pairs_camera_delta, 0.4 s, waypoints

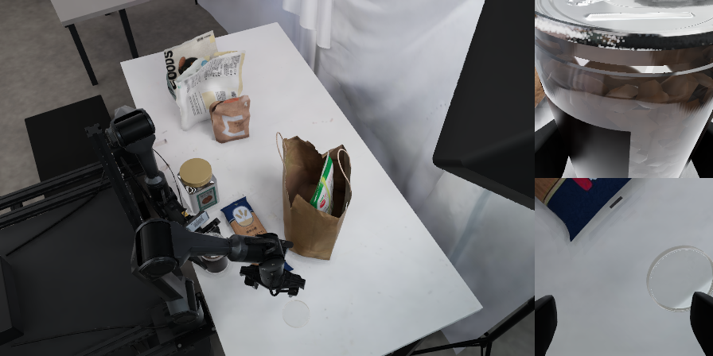R 17 286 1169, 6 57 82, 97 17 -19, 85. L -155 226 1292, 67 74 -7, -69 59 -43, 74. Camera 1217, 0 -59 -81

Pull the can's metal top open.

R: position x=-117 y=-85 z=+3 rotation rx=+3.6 ry=+11.6 rz=+16.3 grip=-1 | L: position x=+0 y=+0 z=+0 rotation rx=+0.0 ry=+0.1 rz=+0.0 grip=-41
